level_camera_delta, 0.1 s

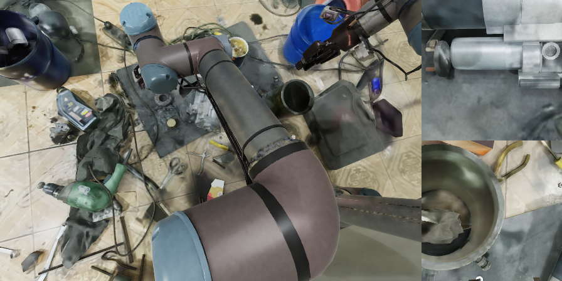R 376 501 376, -37 92 -10, -89 -39 -24, 41. L -79 648 350, 15 99 1, -16 3 -99, 0. Camera 781, 11 97 20, 99 -11 0

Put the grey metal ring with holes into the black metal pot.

R500500500500500500499 L495501500500500501504
